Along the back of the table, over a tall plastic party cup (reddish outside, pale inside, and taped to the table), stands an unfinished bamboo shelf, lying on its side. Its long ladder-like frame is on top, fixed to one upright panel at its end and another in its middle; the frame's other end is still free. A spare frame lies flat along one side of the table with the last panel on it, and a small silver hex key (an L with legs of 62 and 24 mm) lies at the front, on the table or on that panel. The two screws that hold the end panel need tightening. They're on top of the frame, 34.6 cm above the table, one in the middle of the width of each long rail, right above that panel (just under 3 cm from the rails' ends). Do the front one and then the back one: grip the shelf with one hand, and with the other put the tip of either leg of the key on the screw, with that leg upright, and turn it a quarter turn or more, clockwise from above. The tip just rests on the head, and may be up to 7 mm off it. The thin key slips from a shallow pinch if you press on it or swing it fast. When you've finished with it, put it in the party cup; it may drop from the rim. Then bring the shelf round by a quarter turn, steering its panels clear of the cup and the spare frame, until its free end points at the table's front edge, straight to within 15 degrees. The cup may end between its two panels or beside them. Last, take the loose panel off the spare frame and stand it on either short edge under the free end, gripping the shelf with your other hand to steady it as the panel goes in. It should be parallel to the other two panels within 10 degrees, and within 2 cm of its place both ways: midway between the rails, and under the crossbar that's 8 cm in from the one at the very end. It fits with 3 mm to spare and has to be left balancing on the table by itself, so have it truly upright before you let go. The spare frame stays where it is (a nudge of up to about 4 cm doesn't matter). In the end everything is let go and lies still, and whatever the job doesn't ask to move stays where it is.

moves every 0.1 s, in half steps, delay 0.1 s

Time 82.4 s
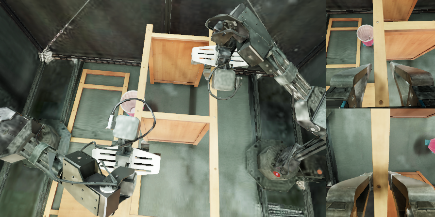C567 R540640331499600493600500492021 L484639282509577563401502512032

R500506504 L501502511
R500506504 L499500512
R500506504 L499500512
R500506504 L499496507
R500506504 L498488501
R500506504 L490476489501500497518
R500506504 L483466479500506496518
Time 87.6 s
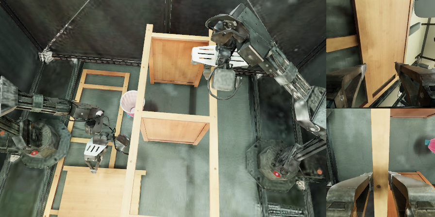C567 R540640331499600493600500492021 L441706270493568427506573568051

R500506504 L505514506
R500506504 L504512505496494502500
R500506504 L504512505496494502500
R500506504 L504514503496494500500
R500506504 L504512505497494499500
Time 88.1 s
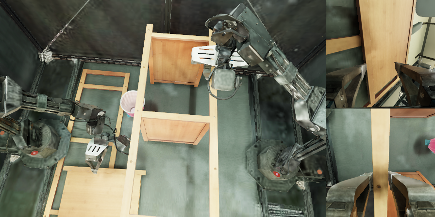C567 R540640331499600493600500492021 L441708271492568427506573568051

R500506504 L502510504498494501500
R499506503 L502506504496494502500
R499506503 L501504502496494502500
R500506504 L501502502496494500500
R502506504 L502502504496494500500
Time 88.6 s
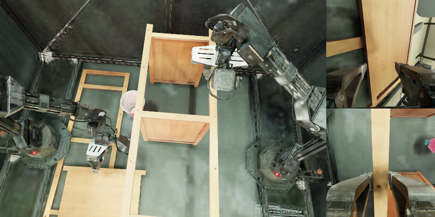C567 R540640331499600493600500492021 L442709271492568427506573568051

R500506504 L501502502496494500500
R500506504 L499502503496494502500
R502508504 L501502502496494502500
R501506502 L499502503496494502500
R499506503 L500502504496494502500
R500506504 L499502503496494502500
R502506504 L501502502496494502500
R502506504 L501502502496494502500
R499506503 L502502504496494502500
R499506503 L502506504497494499500
R499506503 L504514505497492499500
R502508504 L504522505497492499500
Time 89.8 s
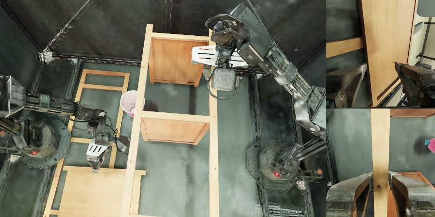C567 R540640331499600493600500492021 L442710271493568427507573568051

R500508504 L504524503496492500500
R499508503 L502522504496492502500
R500508504 L500518504496492502500
R499508503 L499518503496492502500
R499508503 L497520504496492502500
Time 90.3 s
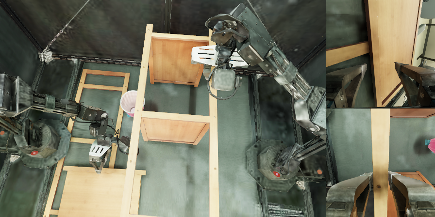C567 R540640331499600493600500492021 L444714271494568427508573568051

R500508504 L496516502496494502500
R500510504 L495514503496494502500
R499510503 L495512503496492502500
R501510502 L495508503496494502500
R501510502 L495508503497494504500
